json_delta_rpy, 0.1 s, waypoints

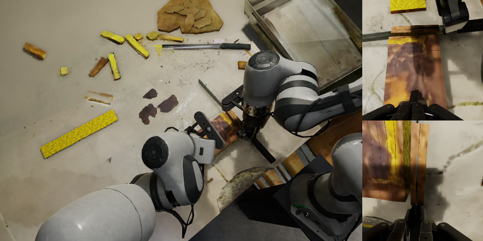R 265 -271 50, -31 8 -95, 2 -100 -9, 17. L 345 -134 58, -4 -49 -87, -100 8 0, 1. Camera 233 58 943, 24 -19 -95, -61 -79 0

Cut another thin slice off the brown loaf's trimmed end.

{"right": {"position": {"x": 1.6, "y": 7.2, "z": 1.0}, "rotation": {"roll": -4.4, "pitch": -0.1, "yaw": 0.5}, "grip": 0.00}, "left": {"position": {"x": 1.3, "y": -7.0, "z": -2.9}, "rotation": {"roll": -0.2, "pitch": 0.0, "yaw": 2.1}}}
